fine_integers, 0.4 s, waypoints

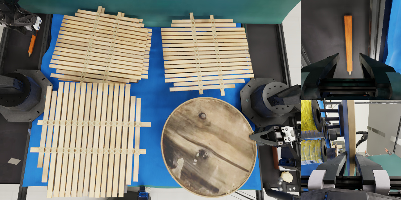R -149 -331 152, -14 97 18, 2 -18 98, 10. L 264 491 42, -1 -1 -100, -9 -100 1, 37. Camera -184 28 791, 23 -5 -97, 2 -100 5
-14899,-33117,15238,1378,-19424,-23278,961,26402,49128,4172,31287,-1394,-129,3730

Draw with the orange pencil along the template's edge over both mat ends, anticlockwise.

-14121,-29524,20837,427,-19645,-24234,0,26811,49228,988,31232,-1454,119,3764
